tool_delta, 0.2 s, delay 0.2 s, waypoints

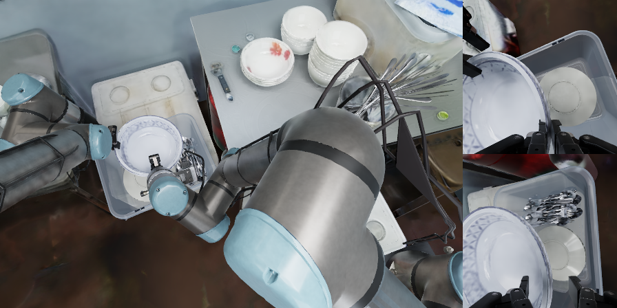R -221 847 293, -31 84 45, 23 52 -82, 52. L -356 822 379, 32 95 1, -95 32 -7, 10. Camera 756, 0 92 39, 100 0 0

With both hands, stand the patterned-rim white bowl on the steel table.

R501503502500500501499 L500500501500500500490
